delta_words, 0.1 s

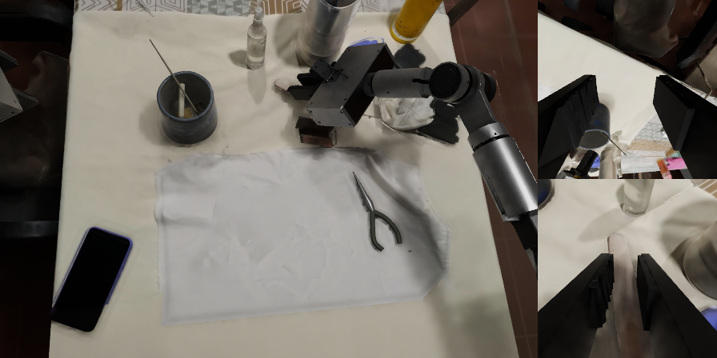R 108 736 402, -56 75 36, 55 1 84, 21. L -311 562 298, 1 97 25, -49 -21 85, 51. Camera 770, 6 96 29, 100 -6 0

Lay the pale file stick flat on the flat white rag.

R left 2 up 13 near 4 tipaway 0 close 2 L close 1
